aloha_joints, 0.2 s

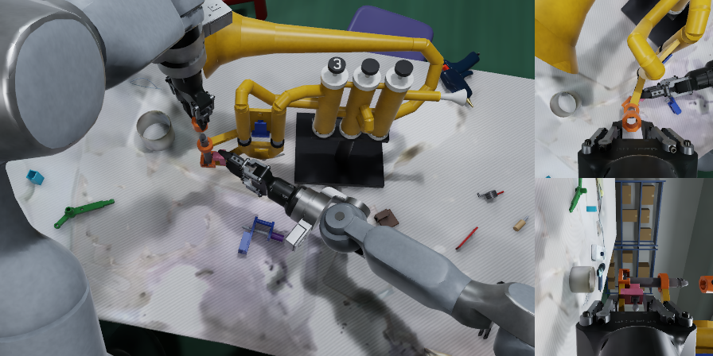R joints -19 75 -59 70 -41 7 22, 514 244 171, 36 93 -1, 0 1 100, 35. L joints 107 80 -27 -85 -117 41 43, 512 278 312, 1 -1 -100, -60 -80 0, 28. Camera 95 58 1046, 41 9 -91, 21 -98 0
[1.863, 1.393, -0.478, -1.483, -2.046, 0.713, 0.750, 0.27, -0.326, 1.303, -1.035, 1.227, -0.711, 0.125, 0.376, 0.34]

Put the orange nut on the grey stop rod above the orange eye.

[1.876, 1.421, -0.454, -1.488, -2.078, 0.692, 0.744, 0.00, -0.326, 1.303, -1.035, 1.227, -0.711, 0.125, 0.376, 0.00]
